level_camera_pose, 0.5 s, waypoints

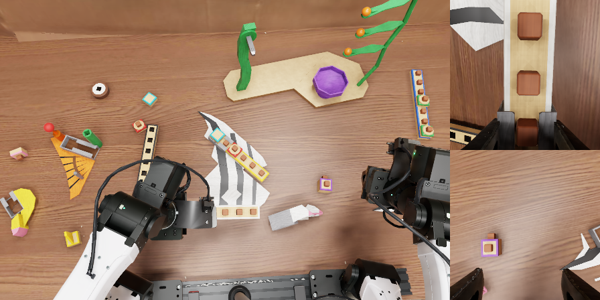R 329 700 190, 4 86 50, 99 4 -15, 57. L -102 742 124, 18 97 17, 2 17 -98, 38. Camera 888, 0 94 34, 100 0 0
R582675298504586550599504485057 L474685281518597517502517402038

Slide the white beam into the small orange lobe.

R583678297506587549599500487057 L476706278524597496480501402000
